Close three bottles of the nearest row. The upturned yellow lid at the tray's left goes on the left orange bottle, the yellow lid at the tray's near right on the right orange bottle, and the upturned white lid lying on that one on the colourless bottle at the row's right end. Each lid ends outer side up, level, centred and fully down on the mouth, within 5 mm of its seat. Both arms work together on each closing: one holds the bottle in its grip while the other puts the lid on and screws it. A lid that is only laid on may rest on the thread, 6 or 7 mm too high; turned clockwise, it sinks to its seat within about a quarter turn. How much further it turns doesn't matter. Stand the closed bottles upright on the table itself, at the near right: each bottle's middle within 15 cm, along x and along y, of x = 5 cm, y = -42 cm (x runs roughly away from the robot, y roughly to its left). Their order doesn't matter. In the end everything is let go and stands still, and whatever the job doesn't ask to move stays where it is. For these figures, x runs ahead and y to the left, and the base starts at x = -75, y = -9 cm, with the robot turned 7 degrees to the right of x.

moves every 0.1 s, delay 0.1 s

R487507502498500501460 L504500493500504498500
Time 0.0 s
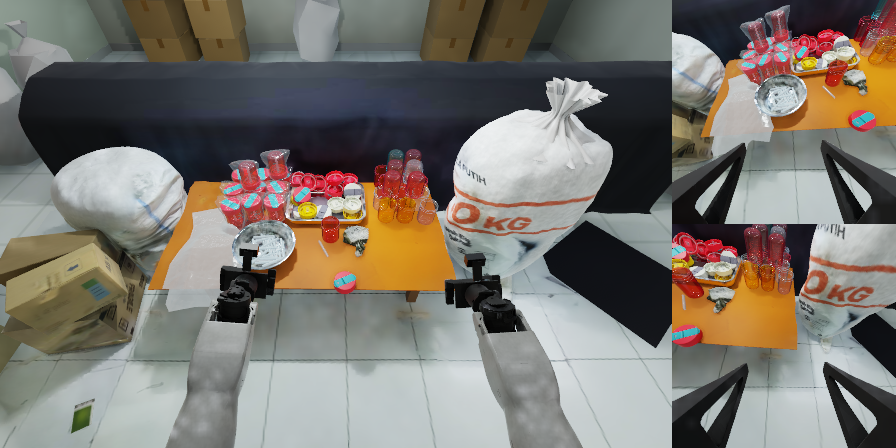C549 R585685359509562578599485500089e576653208 L438679364491560580599517499089e445653211 E500549

R473512507496500502460 L509501485500509496500
R464516509494499503460 L509503479500511496500
R470509509496499503474 L504506483499507498500
R474507511497500503490 L505505484499507497500
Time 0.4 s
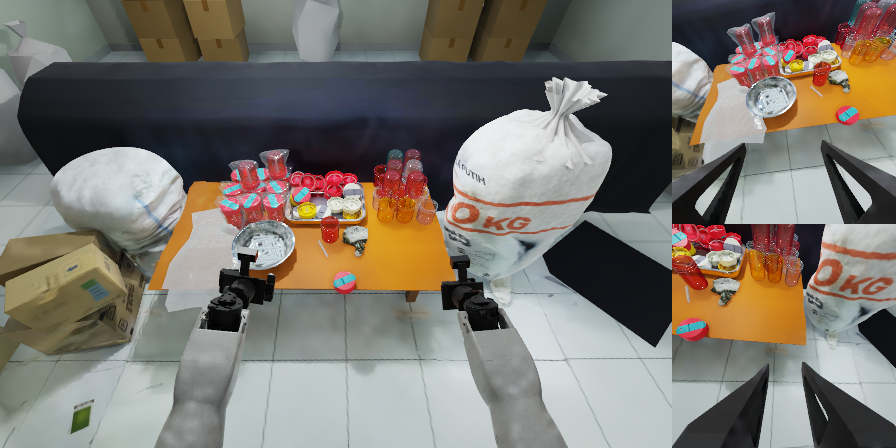C549 R576691359507567574599487503034e572653210 L440679359502559580598513488089e439652207 E500549

R474512510496501502500 L511502483499510495500
R467516510495500503500 L511501480500511495500
R470509508497499503500 L504504484499507498500
R471508508496500503500 L505505483499507497500
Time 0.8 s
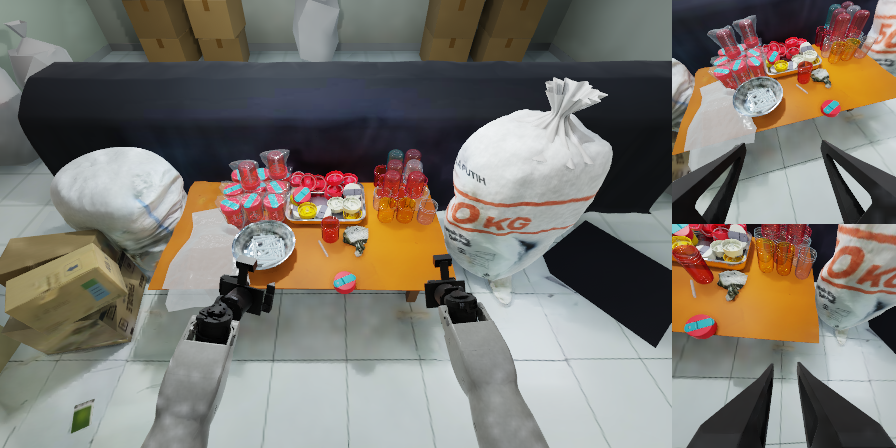C549 R566696362506571570599489503028e566653215 L443678353515559580597508476089e433650201 E500549

R471512509495500502500 L509503483500509495500
R467514511495500502500e485498520 L510501481500511495500
R472507510497500503500e491498516 L505504484499507497500
R471508509496499503500 L505504484499507497500
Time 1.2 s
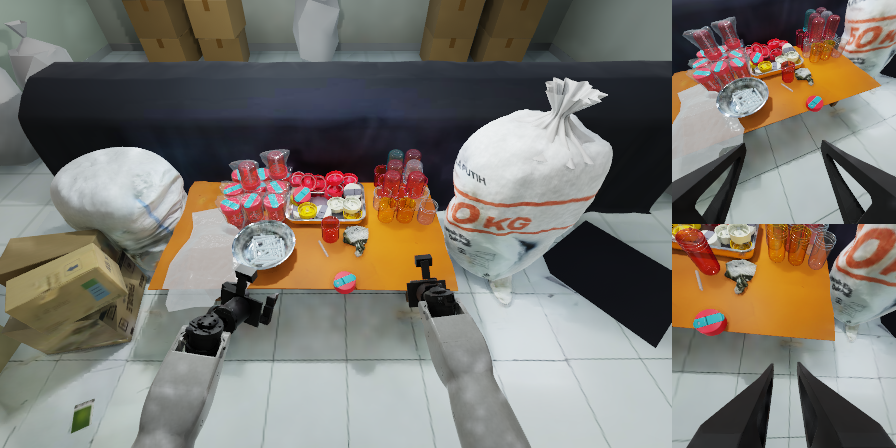C549 R556702364504576565599490505028e561653220 L447679347528558577593503463089e426648196 E500549

R473512509495500502500 L509502483500509496500
R466514511495500503500 L509502480500510496500
R470507510497500503500 L505504484499507497500
R468507509496500503500e491496518 L506504484499507496500
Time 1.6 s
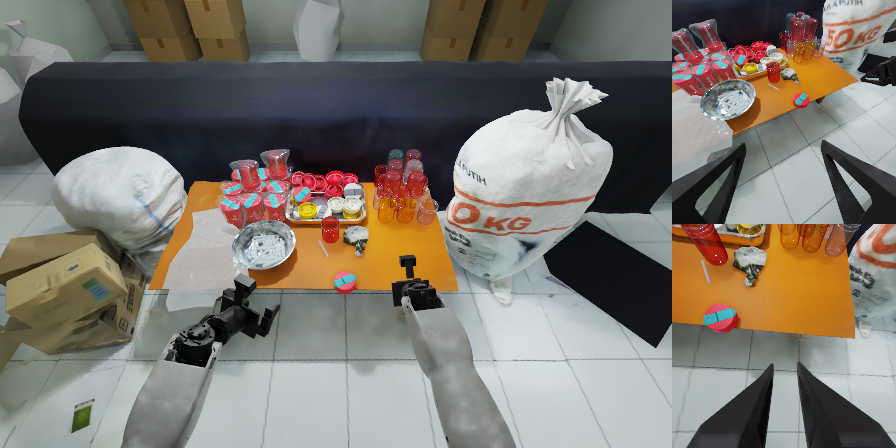C549 R546708366502580560600493505028e556652226 L450679340540556573588499452089e421646192 E500549

R468511509495500503500e493495521 L509502483499509496500
R466514511495499503500 L509501481500511496500
R478507511497500502500 L505502485500507497500
R473507510496500502500 L504503485499507497500
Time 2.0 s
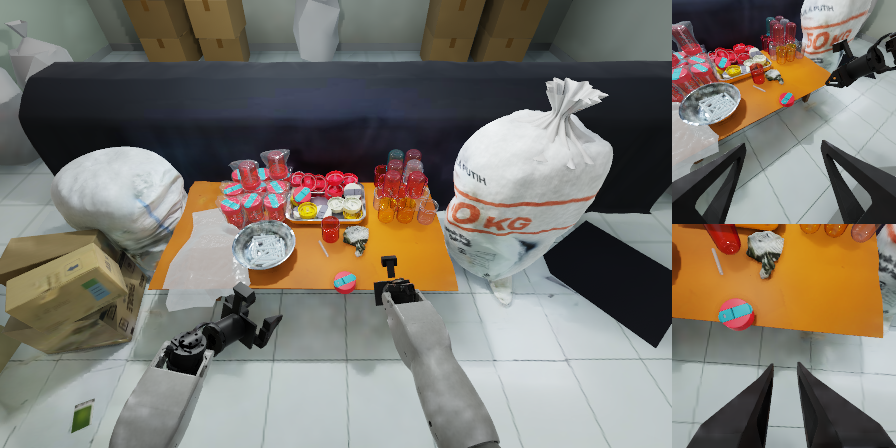C549 R535714368500584554600496507028e553650233 L453678334552553567581495442089e416643190 E500549

R466510509495499503500e491492523 L509503482499509495500
R460512511495499503500e490491528 L508502480499511495500
R472505511497499502500 L505504486499507497500
R491499509 L508504481499509496500
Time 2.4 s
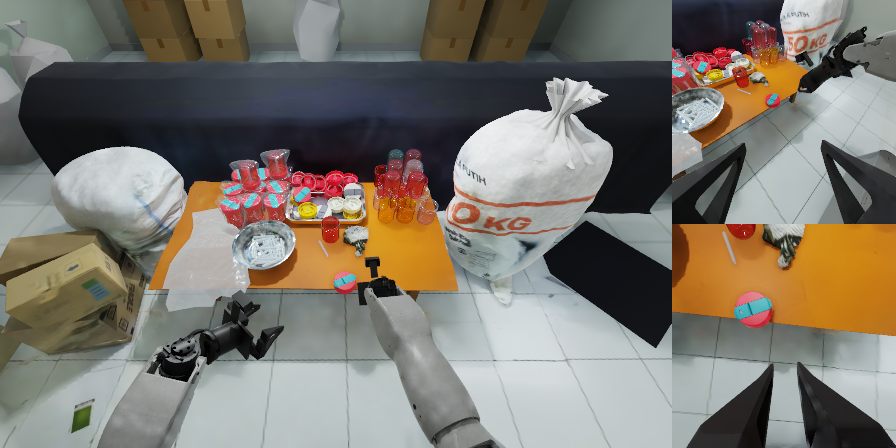C549 R523720369497588548600499509028e549648239 L456677328563550560572491432089e411640188 E500549

R496496506 L513503473500514494500
R497496504e510500505 L514504468499516493500
R498497503e514501505 L507505474499513495500
R501497504 L506504480499510496500
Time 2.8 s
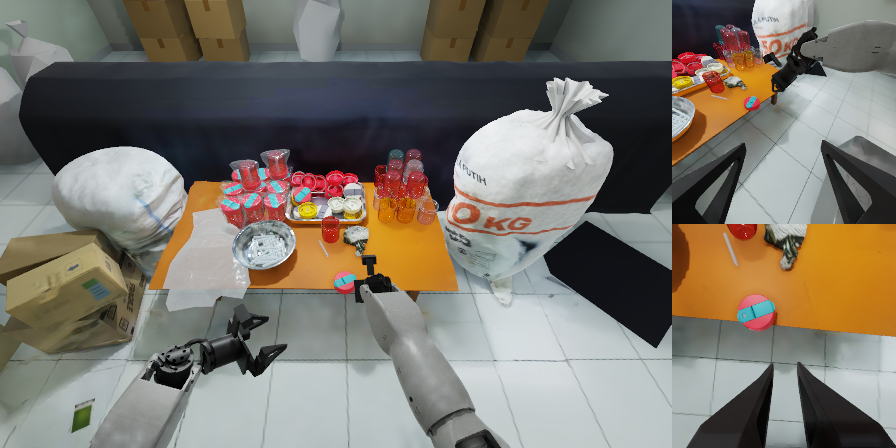C549 R520720370497588547600499508028e549647242 L461677318577544547557486419089e406637186 E500549

R506495507 L504503489499505497500
R497495504 L504503491499504497500
R494498501e513500505 L505502490499505497500
R497501499e516501504 L505503489499505498500
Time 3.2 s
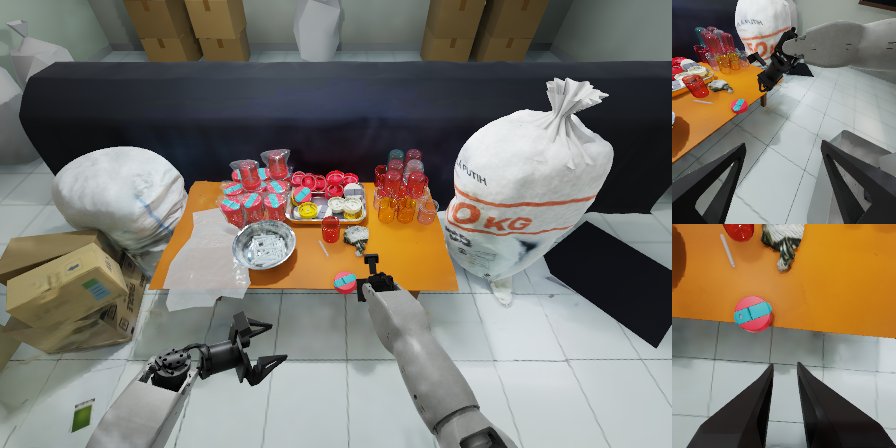C549 R522720371497588548600499507028e552647243 L463677313582541539549484414089e403636186 E500549

R505500502 L503503491499504498500
R510500503 L503503492499504498500
L504503492499504498500
R493500498e513500503 L504502492500503498500
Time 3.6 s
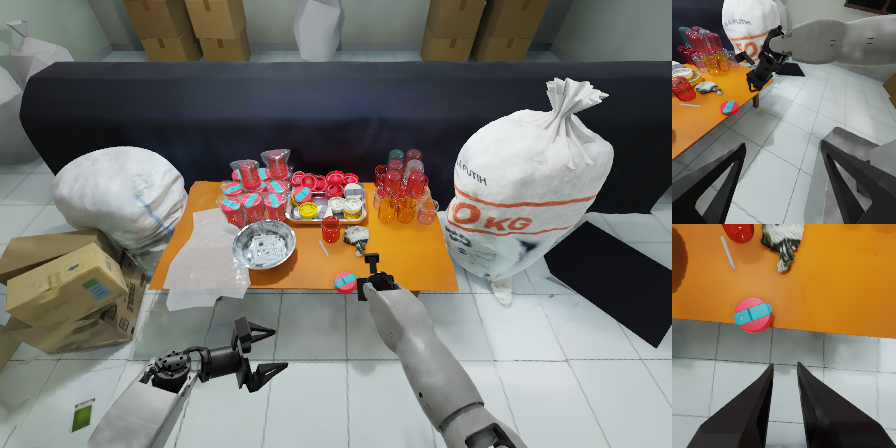C549 R524720372498588548600499507028e555647244 L465678310586539533542483411089e402635186 E500549

R495500498e515500504 L503501494499503498500
R502500501 L501502496
R509500503 L500502499
L500502500
